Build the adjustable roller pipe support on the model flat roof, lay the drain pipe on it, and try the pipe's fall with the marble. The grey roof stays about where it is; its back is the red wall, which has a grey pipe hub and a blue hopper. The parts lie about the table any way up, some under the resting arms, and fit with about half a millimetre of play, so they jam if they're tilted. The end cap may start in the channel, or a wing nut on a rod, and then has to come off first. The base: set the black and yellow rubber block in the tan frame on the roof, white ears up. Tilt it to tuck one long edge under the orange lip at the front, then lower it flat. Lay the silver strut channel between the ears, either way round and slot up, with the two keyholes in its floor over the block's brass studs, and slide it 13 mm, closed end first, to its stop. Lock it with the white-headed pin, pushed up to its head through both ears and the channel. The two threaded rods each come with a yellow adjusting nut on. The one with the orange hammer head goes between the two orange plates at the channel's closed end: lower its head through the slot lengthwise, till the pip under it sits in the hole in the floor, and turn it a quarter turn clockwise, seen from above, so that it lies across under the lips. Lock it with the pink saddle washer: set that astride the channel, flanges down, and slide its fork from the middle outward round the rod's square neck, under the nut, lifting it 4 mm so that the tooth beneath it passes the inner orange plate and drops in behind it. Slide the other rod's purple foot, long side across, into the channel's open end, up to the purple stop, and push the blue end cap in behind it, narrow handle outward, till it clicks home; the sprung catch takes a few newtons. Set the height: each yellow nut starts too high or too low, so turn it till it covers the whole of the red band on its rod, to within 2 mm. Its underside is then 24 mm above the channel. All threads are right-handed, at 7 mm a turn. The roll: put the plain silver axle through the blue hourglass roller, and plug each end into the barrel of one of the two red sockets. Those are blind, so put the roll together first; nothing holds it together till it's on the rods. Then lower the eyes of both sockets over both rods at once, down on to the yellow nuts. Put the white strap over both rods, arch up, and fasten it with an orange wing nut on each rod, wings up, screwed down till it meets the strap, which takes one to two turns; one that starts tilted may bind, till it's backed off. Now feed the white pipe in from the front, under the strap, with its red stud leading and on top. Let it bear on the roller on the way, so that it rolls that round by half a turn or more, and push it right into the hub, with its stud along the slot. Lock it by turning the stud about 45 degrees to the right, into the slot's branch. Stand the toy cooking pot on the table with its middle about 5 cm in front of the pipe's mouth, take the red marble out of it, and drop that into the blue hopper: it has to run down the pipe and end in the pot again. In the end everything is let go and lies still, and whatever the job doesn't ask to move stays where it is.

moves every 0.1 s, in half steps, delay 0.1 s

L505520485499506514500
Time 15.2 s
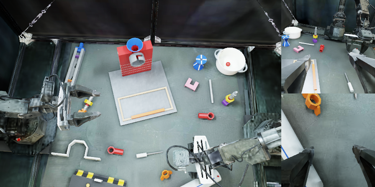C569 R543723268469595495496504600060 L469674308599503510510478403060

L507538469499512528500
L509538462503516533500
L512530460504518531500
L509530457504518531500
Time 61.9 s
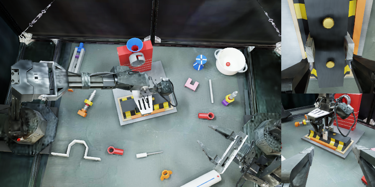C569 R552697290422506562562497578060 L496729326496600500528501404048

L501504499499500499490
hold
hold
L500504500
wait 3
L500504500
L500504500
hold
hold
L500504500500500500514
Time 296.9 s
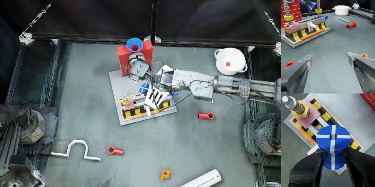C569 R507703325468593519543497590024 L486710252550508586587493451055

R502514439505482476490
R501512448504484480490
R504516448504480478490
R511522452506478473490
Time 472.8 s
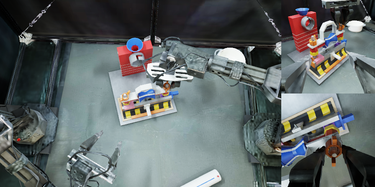C569 R524700332500600499595500468024 L477685285549508587587494451059

R500498500501622501490
R499498499501622501490
R500496497503622500490
R500494497503620500490
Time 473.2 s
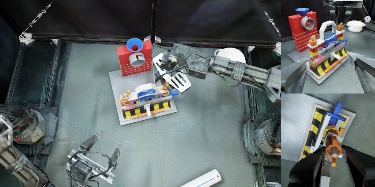C569 R524701332500600499543499409024 L477685285549508587587494451059

R500496500503620500490
R501496499503620500490
R499496499503576500490
R500494497501528501490
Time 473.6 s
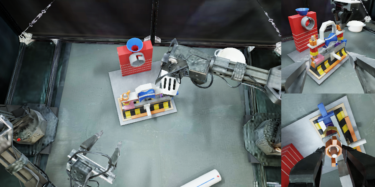C569 R523701333501600499474500404024 L477685285549508587587494451059

R499494499
R499496499
R500500500
hold
hold
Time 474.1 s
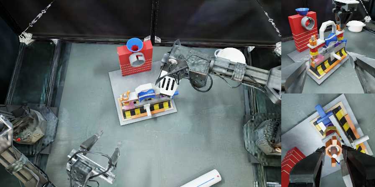C569 R523701333501600500472500404024 L477685285549508587587494451059

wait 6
R500500500500498500514
R501500501499498499513
R500500500499498499511
hold
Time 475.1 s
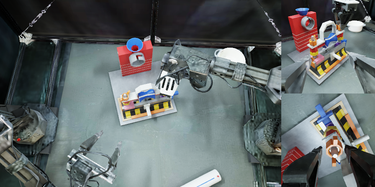C569 R523701333501600500472500404036 L477685285549508587587494451059

hold
hold
R496498501
R496462501
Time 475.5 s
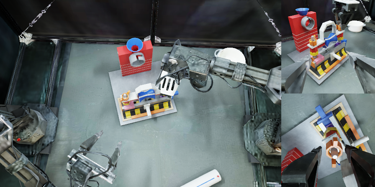C569 R523701333501600499472500404036 L477685285549508587587494451059

R496424501
R497436500501454501500
R500464500500408503500
R500482500498386504500
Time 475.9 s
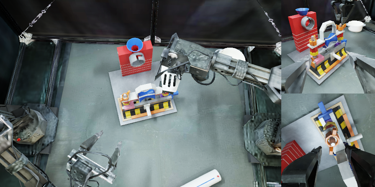C569 R523693332502600499501499400036 L477685285549508587587494451059

R501488501498382504500
R500490503500380503500
R500490506501380504500
R500492506501382504500
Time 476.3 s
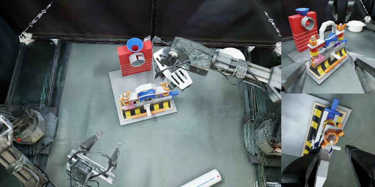C569 R523692332501600498573498431036 L477685285549508587587494451059

R500494506500380503500
R498494507500380503500
R498496507500380503500
R500496508500382503500
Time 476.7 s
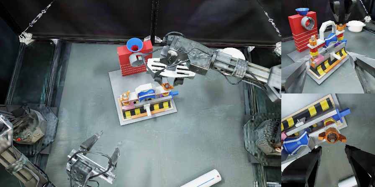C569 R524692332500600498600500505036 L477685285549508587587494451059

R498496507500382503500
R497496506500382503500
R497494503500380503500
R497494503500380503500
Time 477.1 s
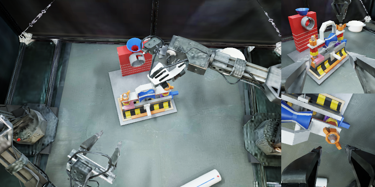C569 R525692333501600497566502575036 L477685285549508587587494451059

R496494501500380503500
R494494500498380504500
R494496497498378504500
R493496495498378504500
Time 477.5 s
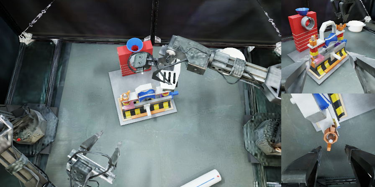C569 R525692334502600497493503600036 L477685285549508587587494451059

R495496494498378504500
R496496493498378504500
R496496493498378504500
R499494493500380503500
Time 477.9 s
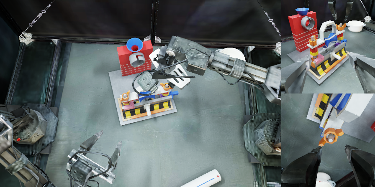C569 R524692335503600498423504563036 L477685285549508587587494451059

R500492492500380503500
R501492489500378503500
R500490492498378504500
R503490492497378503500
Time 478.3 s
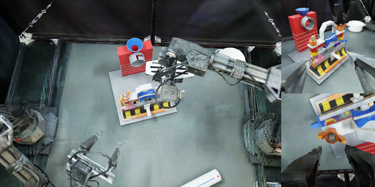C569 R523693335503600499401503488036 L477685285549508587587494451059

R503490492497378503500
R503490494498380504500
R505492493500380503500
R506500495500426503500
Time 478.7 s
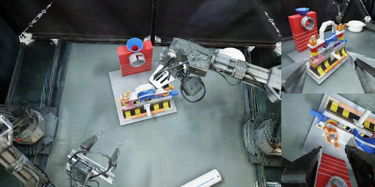C569 R522693333502600499440501420036 L477685285549508587587494451059

R504508496499472501500
R506516497
R506522497
R506524497
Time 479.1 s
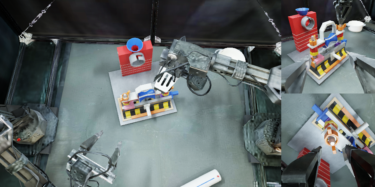C569 R522695333501600499451500413036 L477685285549508587587494451059

R507518499
R507516499
R506514500
R504516499
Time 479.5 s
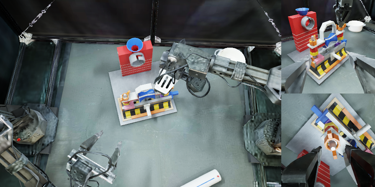C569 R522698333501600500451500413036 L477685285549508587587494451059

R506516500
R506518497
R507514499
R506512500
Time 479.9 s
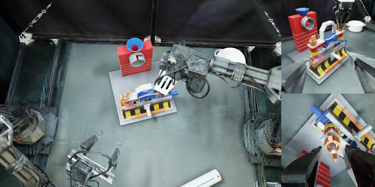C569 R522700333500600500451500413036 L477685285549508587587494451059

R506508500
R506506500
R507506499
R506506497
R506504500
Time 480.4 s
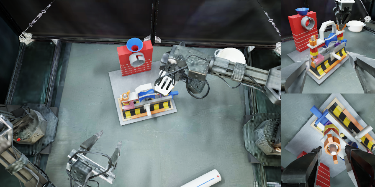C569 R522701333501600499451500413036 L477685285549508587587494451059

hold
hold
hold
hold
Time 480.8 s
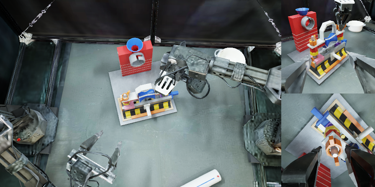C569 R523701333501600499450500413036 L477685285549508587587494451059

hold
R499500499501500501463
R499498499501500501463
R499498499500500500475
R499498499500500500475
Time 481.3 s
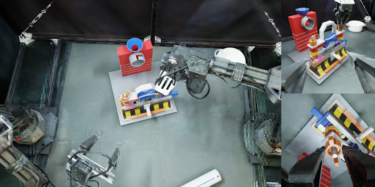C569 R523701333501600499450500413025 L477685285549508587587494451059

R499498499500500500475
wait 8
R500500500501546499490
R499498501503592500490
R499500501501616499490
R500502500501618499490
R500502500501618499490
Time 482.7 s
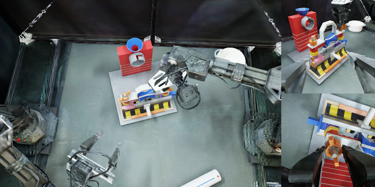C569 R523701333502600499407501464025 L477685285549508587587494451059

R499500501501620499490
R499502501501620499490
R499502501501622499490
R497502500501620499490
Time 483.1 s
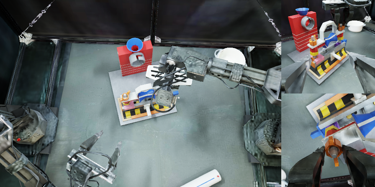C569 R524701334502600498405503532025 L477685285549508587587494451059

R497502500503620500490
R499500501503620500490
R497502503501620501490
R496502501501620501490
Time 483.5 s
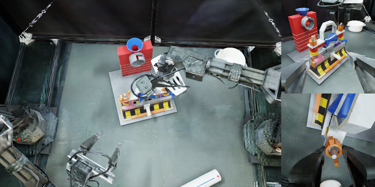C569 R524702333502600498466503594025 L477685285549508587587494451059

R496502501501622501490
R497502503500622500490
R497502503500620500490
R497502506501620501490
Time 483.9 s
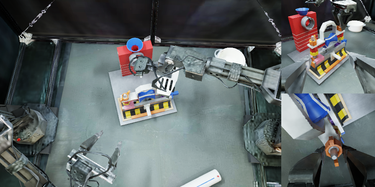C569 R525702332501600498544502590025 L477685285549508587587494451059

R497502506501622501490
R498502504501622501490
R500502506501622501490
R500502506501594501490
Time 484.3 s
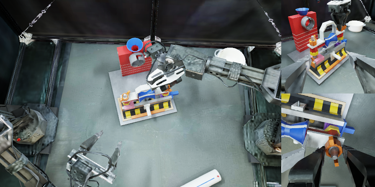C569 R524702332500600498591501540025 L477685285549508587587494451059

R501500504500566500490
R503500503500552500490
R504500504501550501490
R503500503501548501490
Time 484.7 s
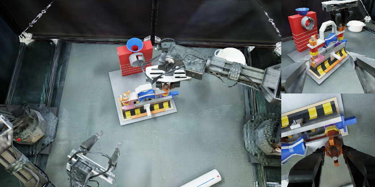C569 R524702332500600498600500492025 L477685285549508587587494451059

R504500504501548501490
R504500504501550501490
R503500503503548500490
R503498503503548500490
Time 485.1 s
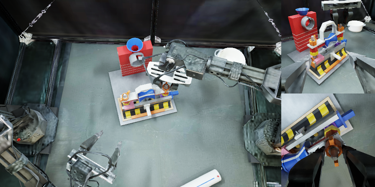C569 R523702332500600499592499462025 L477685285549508587587494451059

R504498502501548501490
R504498502501548501490
R503500503501550501490
R504498502500550500490
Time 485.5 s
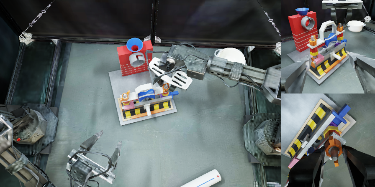C569 R523702332500600499576499435025 L477685285549508587587494451059

R506500503501548499490
R504500502501548499490
R504500502503548500490
R504500502503548500490
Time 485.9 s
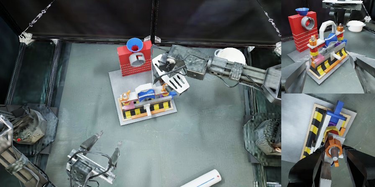C569 R523702332500600499552499414025 L477685285549508587587494451059

R504500502501548501490
R507500502501548499490
R504500502501548499490
R504500499501548499490
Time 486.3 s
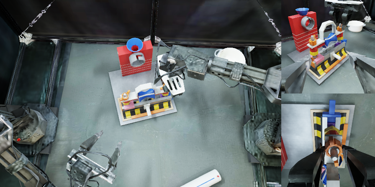C569 R523702332501600499523499403025 L477685285549508587587494451059

R504502502503548500490
R501498501501548501490
R500500500500500500490
R500500500500500500490
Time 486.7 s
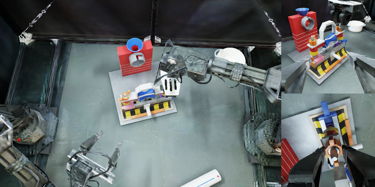C569 R523703333501600499501499400025 L477685285549508587587494451059

hold
hold
hold
hold
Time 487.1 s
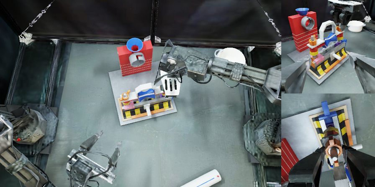C569 R523703333501600499501499400025 L477685285549508587587494451059

R500498500500502500514
R500498500500500500512
R500500500500500500510
hold
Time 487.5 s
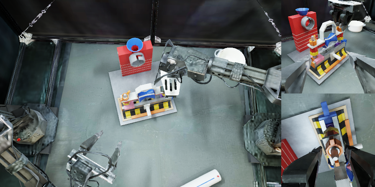C569 R523703332501600499500499400036 L477685285549508587587494451059

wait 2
R499460499501498501500
R497420497501496504500
R496410487501486504500
R495418480501476504500
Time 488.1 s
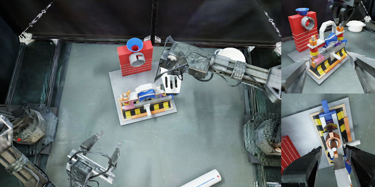C569 R523693332500600499502499400036 L477685285549508587587494451059

R502456466497466500500
R508486458494462497500
R506496456494458497500
R507498454494456500500
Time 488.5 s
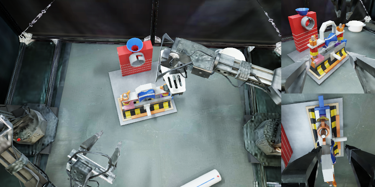C569 R522689327501600497521497402036 L477685285549508587587494451059

R507500451493456498505
R505500452493456498505
R505504452494454497505
R504508453496454498500
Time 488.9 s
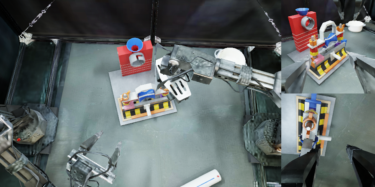C569 R523688319502600494550494414041 L477685285549508587587494451059

R502512452494454497500
R501516453493454498500
R499518455493456498500
R500522452493456495500
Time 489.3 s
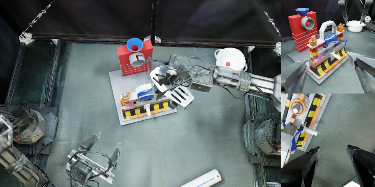C569 R522689311504600492572491431042 L477685285549508587587494451059

R498526453493456495500
R497530452493454495500
R498530453494454497506
R498532453494456497506
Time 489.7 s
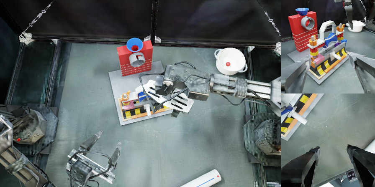C569 R521692304506599490589490455044 L477685285549508587587494451059

R500534452493456495504
R501534453493456495500
R503528468496470496500
R503524473497474497500
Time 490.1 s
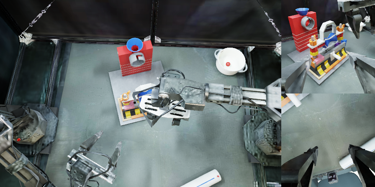C569 R521695297509599489596489476048 L477685285549508587587494451059

R506526473496474496500
R506524473496474496500
R507524475496476496500
R505520479497480497500
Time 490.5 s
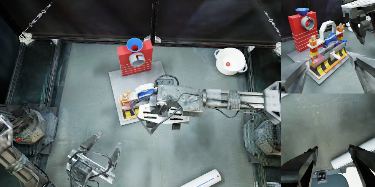C569 R521697292510599488599489493048 L477685285549508587587494451059

R506520483497484497500
R506520483497484497500
R506520483497484497500
R505520482497484497500
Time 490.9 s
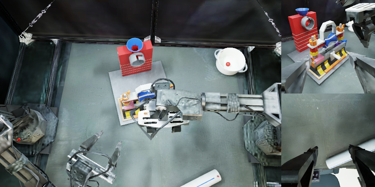C569 R521698290511599488599489503048 L477685285549508587587494451059

R506518486499490496500
R506516492499494496500
R506514495
R506512497
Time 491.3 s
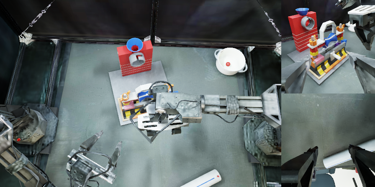C569 R521698289511599487599489506048 L477685285549508587587494451059

R506512497
R506512497
R506512497
R504506499
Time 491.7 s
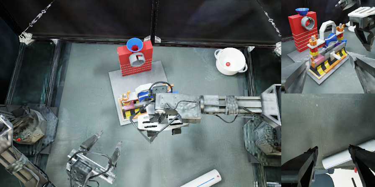C569 R521699289513598487599488507048 L477685285549508587587494451059

R503504497
R499500499
R499500499
R500500500
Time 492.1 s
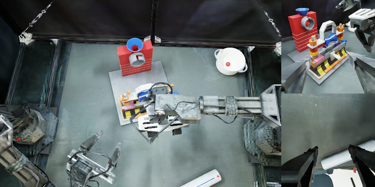C569 R522700288514598487599487508048 L477685285549508587587494451059

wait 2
R499502487499488501500
R501506475497478503500
R503512459497466503505
R505516455496462501505
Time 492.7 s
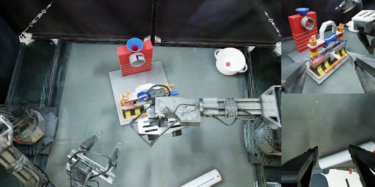C569 R522701285514598488597489520050 L477685285549508587587494451059

R508520452494460500500
R508522455494460500500
R508522455494460500500
R508522455494458500500
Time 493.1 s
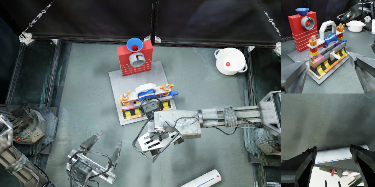C569 R523704277516598488589491545052 L477685285549508587587494451059

R508520455494458500500
R506520456494458500500
R504518456493458501500
R498516456491460502500
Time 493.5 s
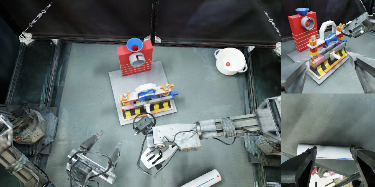C569 R524707269518598489573493568052 L477685285549508587587494451059

R498512456493460504505
R498512456493460504505
R495512456493458504500
R492512456493458504500
